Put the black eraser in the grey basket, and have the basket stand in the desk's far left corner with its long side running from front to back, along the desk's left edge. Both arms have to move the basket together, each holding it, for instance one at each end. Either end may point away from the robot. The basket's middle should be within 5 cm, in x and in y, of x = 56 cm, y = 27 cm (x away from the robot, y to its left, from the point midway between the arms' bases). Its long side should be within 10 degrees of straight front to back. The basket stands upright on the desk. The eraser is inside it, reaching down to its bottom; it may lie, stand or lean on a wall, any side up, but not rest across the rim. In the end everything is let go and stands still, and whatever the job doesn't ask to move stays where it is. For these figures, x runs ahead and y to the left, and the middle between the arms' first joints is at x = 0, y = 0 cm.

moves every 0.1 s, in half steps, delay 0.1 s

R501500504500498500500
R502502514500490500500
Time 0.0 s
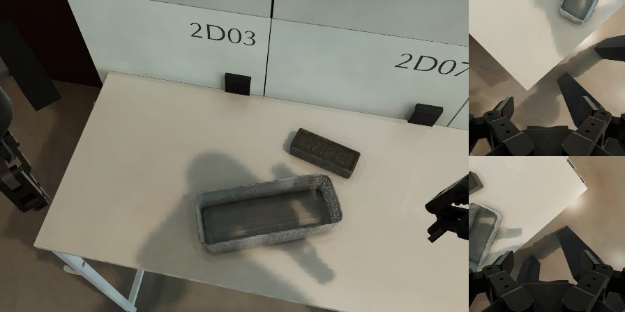C561 R563618279501600499561499421085 L441618307501600499559499420085

R504506528500480500500
R505510544500470500500
R505516558500460500500
R505520572500452500500
R503528585498444502500
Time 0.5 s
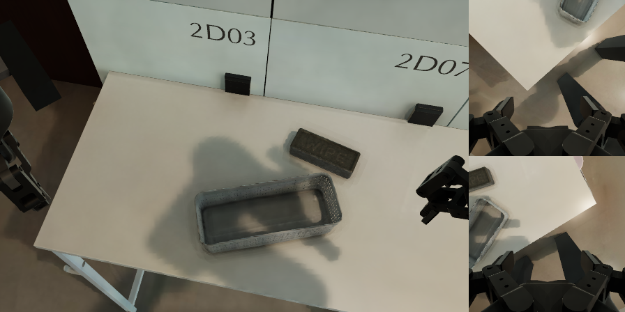C561 R565620290501600500578499438085 L441618307501600499559499420085

R499534595498438502500
R492544604498432502500
R485552610500428500500
R478562615500424500500
R470570616500422500500
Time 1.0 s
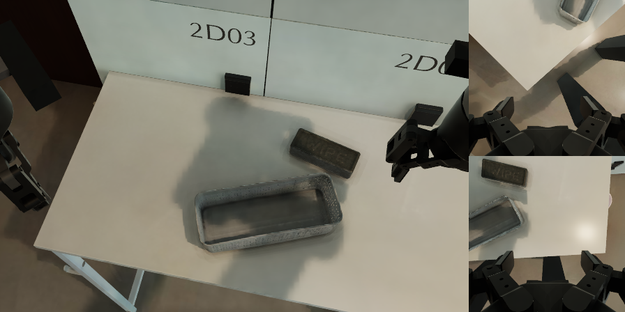C561 R563630313501600500599499486085 L441618307501600499559499420085

R463578615498420502500
R455586612498422502500
R448592607500424500500
R441596600500426500500
R439598591500428500500
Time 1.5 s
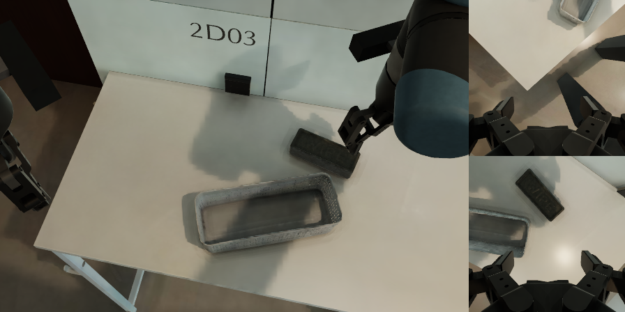C561 R553649339501600501589499546085 L441618307501600499559499420085

R438596581498432500500
R438594570498438500500
R441586560498446500500
R447578547500454502500
R455564535500462502500
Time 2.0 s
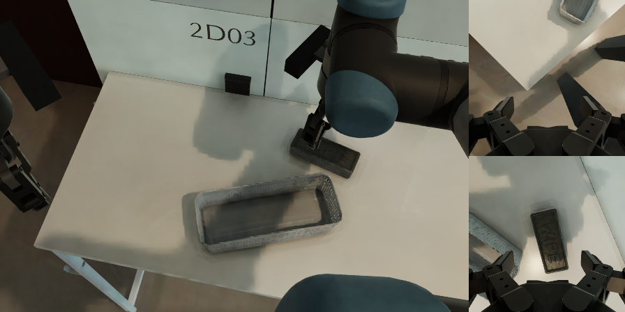C561 R541667354500600500561500579085 L441618307501600499559499420085

R465550524500470500500
R478532514498482500500
R490516504498492500500
R496506501
R498504498
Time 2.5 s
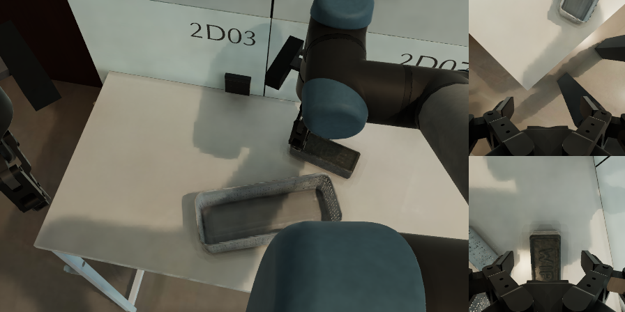C561 R536674358500600500547500588085 L441618307501600499559499420085

R498504498
R499506496
R499506496
R500504498
hold
R500504498
R500504498
R500504498
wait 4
R497510496500500500481
R497516496500500500481
R497520496500498500482
R497518496
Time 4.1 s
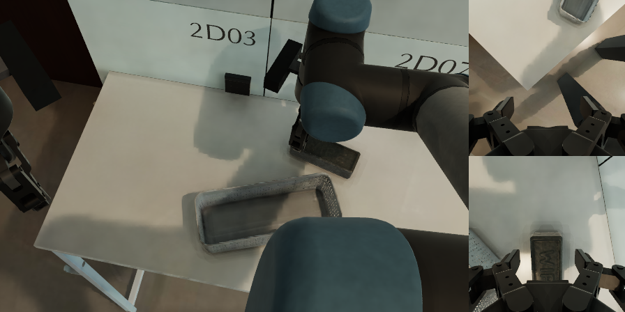C561 R535677358500600500546500589066 L441618307501600499559499420085

R497516496
R497514496
R498514498
R498514498
R500512498
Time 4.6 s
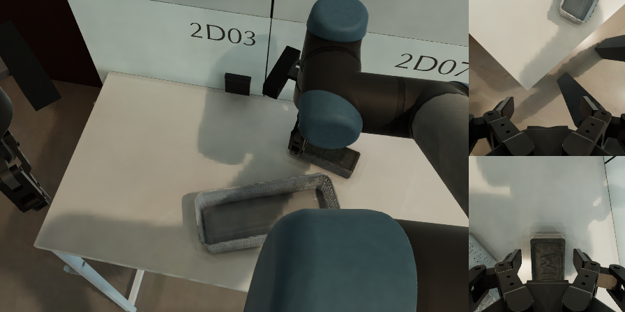C561 R535680357500600500546500589066 L441618307501600499559499420085

R500510498
R500510500
R500510500
R500508500
R500506500
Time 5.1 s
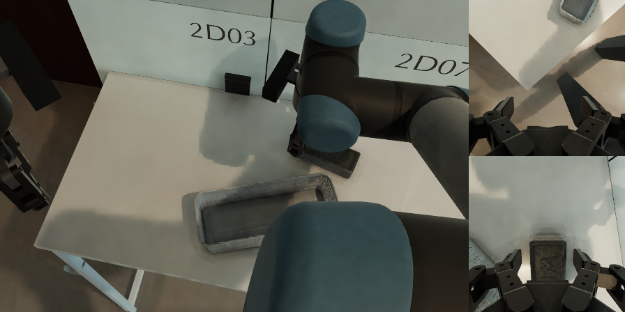C561 R535682357500600500546500589066 L441618307501600499559499420085

R500506500
R500506500
R500506498
R500506498
R500508500
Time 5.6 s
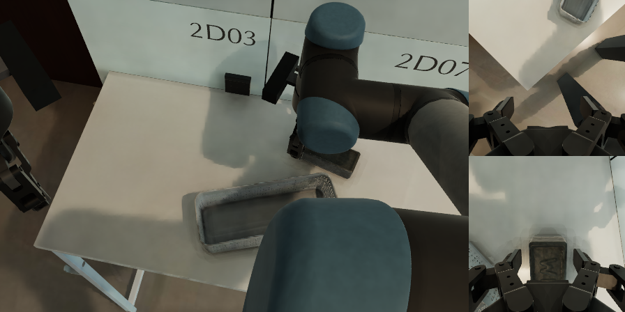C561 R535683357500600500546500589066 L441618307501600499559499420085

R500508500
R500508500
R500506500
R500506500
R500504500
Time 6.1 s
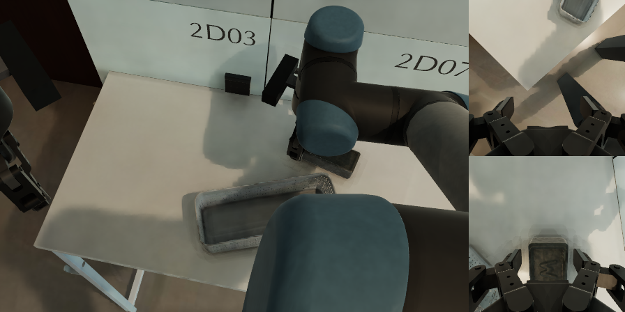C561 R535684357500600500546500589066 L441618307501600499559499420085

hold
hold
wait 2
R500500500500500500460
R500500500500500500460
R500500500500500500460
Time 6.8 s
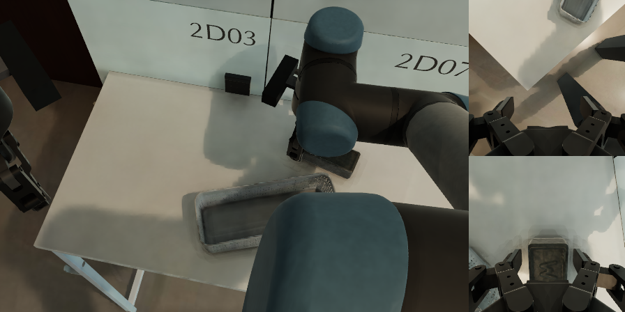C561 R535685357500600500546500589058 L441618307501600499559499420085

R500500500500500500460
R500500498500500500460
R500500498500500500460
R500500498500500500460
hold
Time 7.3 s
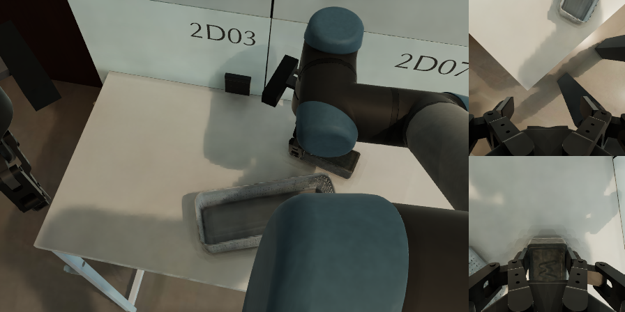C561 R535685357500600500546500589044 L441618307501600499559499420085

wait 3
R500488498
R500476498
R500466500
R500462502
R500460502
R500466502
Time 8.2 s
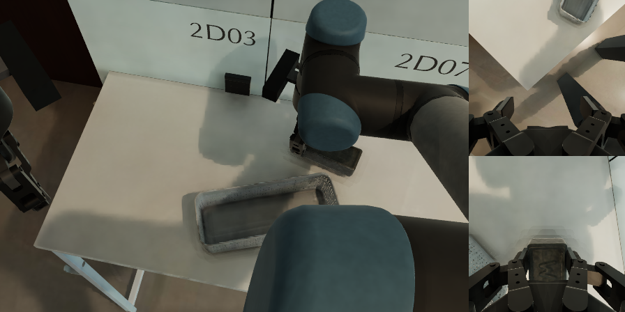C561 R535680357500600499546501589044 L441618307501600499559499420085

R501464504
R501462504
R501456504
R500458502
R501456504
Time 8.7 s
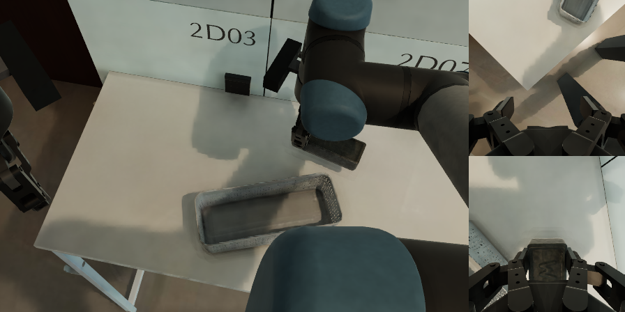C561 R535674357500600499546501589044 L441618307501600499559499420085

R501464504
R501476504
R500486502
R500490502
R500490502
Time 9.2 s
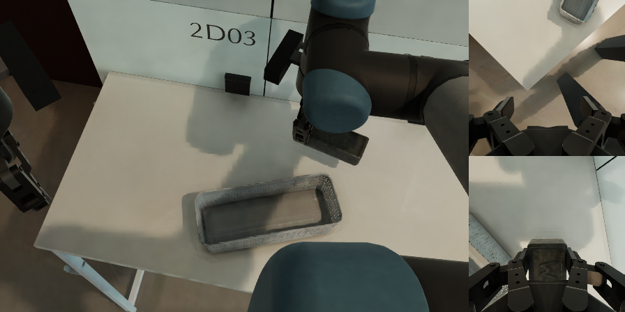C561 R535670357500600499546501589044 L441618307501600499559499420085

R500490502
R500492502
R500492502
R500494502
R500494502
R500494502
R500496502
hold
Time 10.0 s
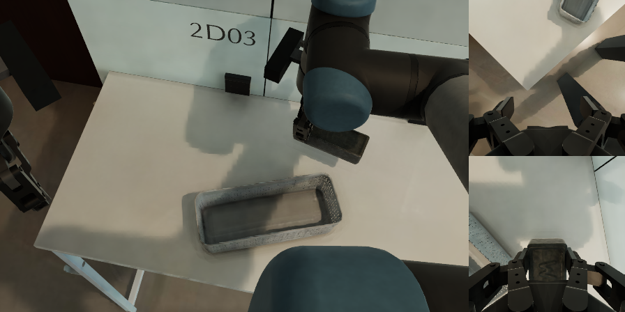C561 R535669357500600500546500589044 L441618307501600499559499420085

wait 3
R500498498500504500490
R497498496500508498490
R495498493500514498490
R494500489500520498490
R494498487500524498490
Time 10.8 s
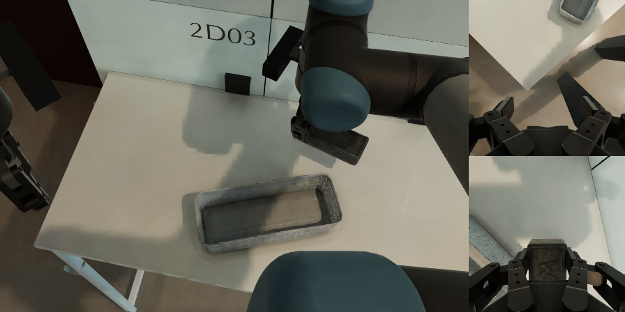C561 R535668357501600500551500586044 L441618307501600499559499420085

R494498485499528496490
R491498481501532496490
R491498479501536496490
R488496478501540496490
R488496478501542494490
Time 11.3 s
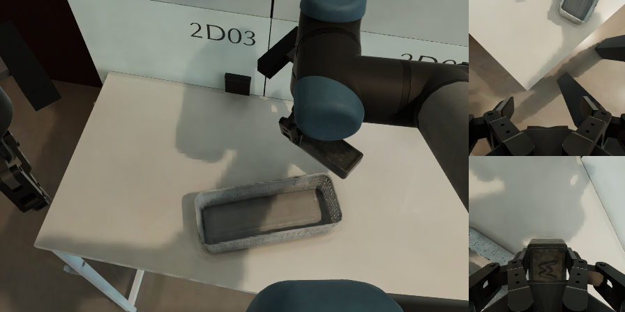C561 R533667353503600501570497571045 L441618307501600499559499420085

R488498474501546494490
R490498473503548493490
R489496471503550493490
R487496472505552493490
R487494470505554493490
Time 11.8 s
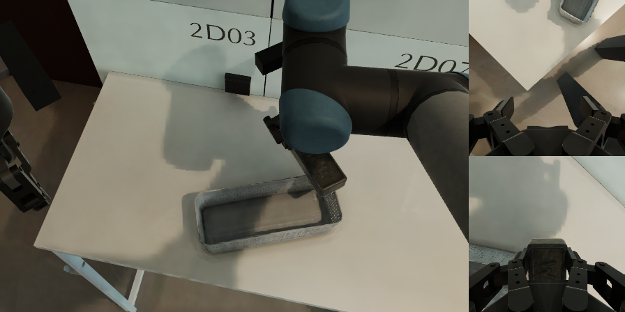C561 R531665348508600501591492540044 L441618307501600499559499420085

R487496470505554493490
R489494469507556493490
R489496469507556495490
R489496467509558494490
R489496467509558494490
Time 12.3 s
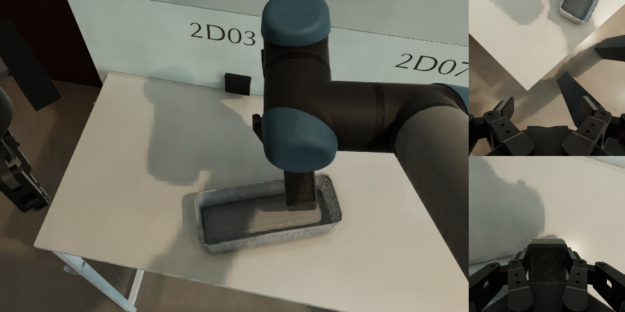C561 R528663341514599501599486493044 L441618307501600499559499420085

R489496467509558493490
R491496469511556494490
R491496469511556494490
R493496469513556494490
R491496469511554494490
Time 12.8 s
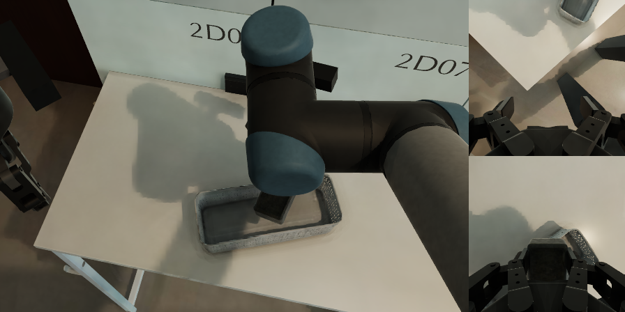C561 R526662335519598503587484453044 L441618307501600499559499420085

R493498469511552494490
R493498471512550496490
R493498471514550496490
R494498473514546496490
R494498475514544496490
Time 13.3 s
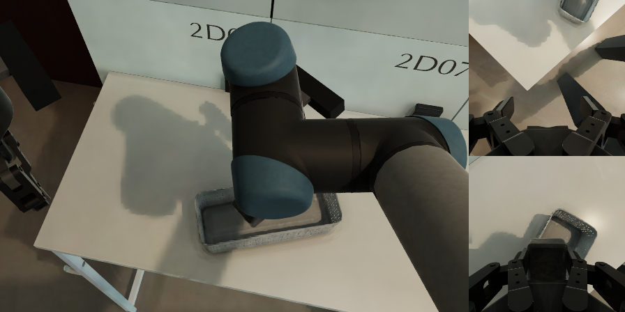C561 R525661329524597504560488421044 L441618307501600499559499420085

R496498476512540496490
R497498478512538496490
R497498480510534496490
R497500480510530498490
R497500482508526499490
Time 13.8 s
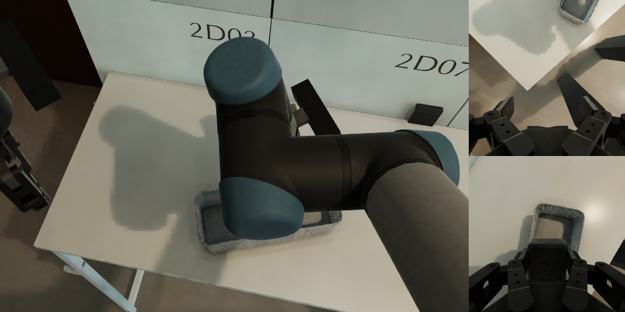C561 R524659325528596505531496405044 L441618307501600499559499420085

R498502484506522499490
R498502488506516497490
R498504490504512499490
R499502492502506500490
R499502496
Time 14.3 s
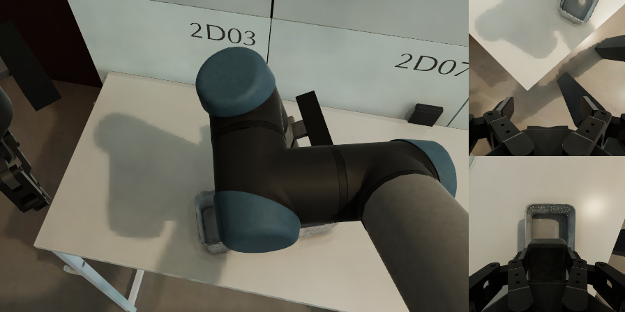C561 R523659323529595506519500402044 L441618307501600499559499420085

R499502496
R500504498
R502504498
R502504498
R500504498
R500504498
R500504498
R502504498
R502504498
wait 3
R502514500
R502526498
R504534497
R504532497
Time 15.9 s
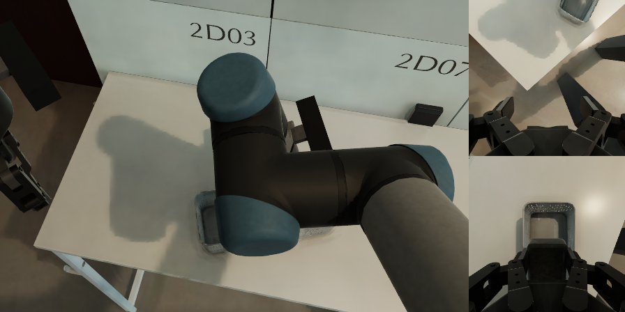C561 R523662322529595506519500402044 L441618307501600499559499420085

R504530497
R504526497
R502524498
R502522500
R500522500
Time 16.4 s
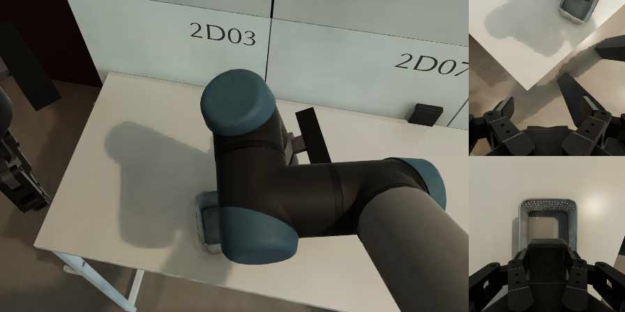C561 R524667322529595506519500402044 L441618307501600499559499420085

R502520500
R500520498
R500518498
R500516498
R500514500
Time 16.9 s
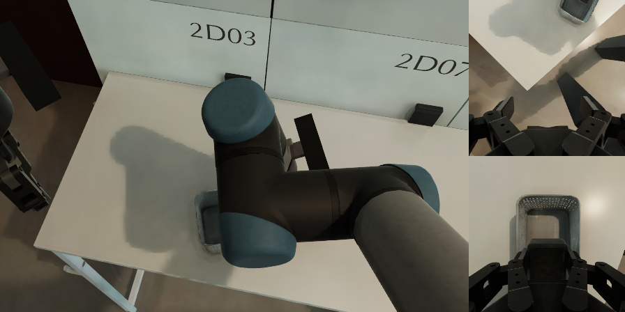C561 R524671322529595506519500402044 L441618307501600499559499420085

R500514498
R500512498
R502512498
R500510500
R500510500
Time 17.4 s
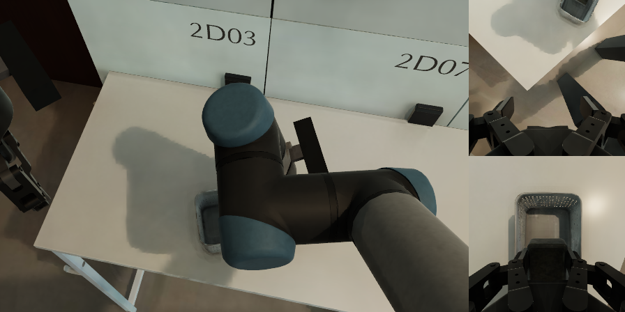C561 R524673322529595506519500402044 L441618307501600499559499420085

R500510498
R500510498
R500510498
R500508500
R500508500
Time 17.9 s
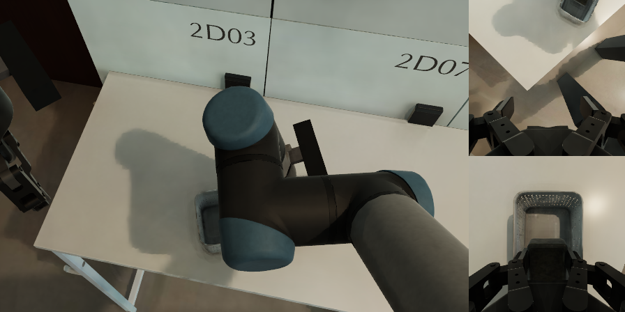C561 R524674322529595506519500402044 L441618307501600499559499420085

R500510498
R500510498
R500510498
R500508500
R500508500
